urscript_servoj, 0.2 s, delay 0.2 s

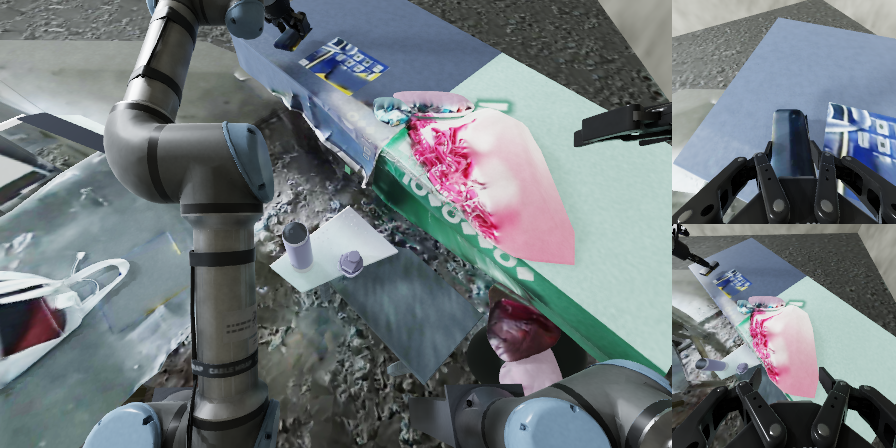R joints -71 -52 -112 -77 81 16, 370 -363 593, 50 1 -87, 1 -100 -1, 87. L joints -89 -151 -27 -65 76 25, 974 121 374, 45 -24 -86, -46 -89 0, 61. Camera 73 9 917, 46 -1 -89, -1 -100 0
servoj([-1.2467, -0.9133, -1.9516, -1.3508, 1.4217, 0.2723]) # right
rq_move(1) # right
servoj([-1.5576, -2.6320, -0.4708, -1.1334, 1.3294, 0.4305]) # left
rq_move(78) # left

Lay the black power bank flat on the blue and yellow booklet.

rq_move(0) # right
servoj([-1.5680, -2.5762, -0.5093, -1.1492, 1.3108, 0.4607]) # left
rq_move(195) # left
